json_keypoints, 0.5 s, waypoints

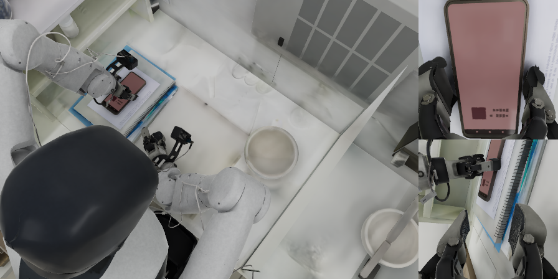R 320 194 91, 46 86 -24, 24 -38 -89, 49. L 397 390 32, 37 3 -93, 1 -100 -3, 80. Camera 133 -208 1200, 25 20 -95, 62 -78 0
{"right": {"points": [265.0, 90.9, 119.6, 311.4, 206.8, 122.0, 328.1, 180.9, 60.4]}, "left": {"points": [352.5, 386.0, 143.8, 397.4, 339.6, 30.9, 396.5, 439.9, 33.9]}}

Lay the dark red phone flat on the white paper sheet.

{"right": {"points": [265.3, 90.9, 119.5, 311.7, 206.6, 121.6, 328.2, 181.0, 60.5]}, "left": {"points": [353.7, 385.9, 143.4, 398.7, 330.9, 30.2, 397.3, 448.6, 33.7]}}
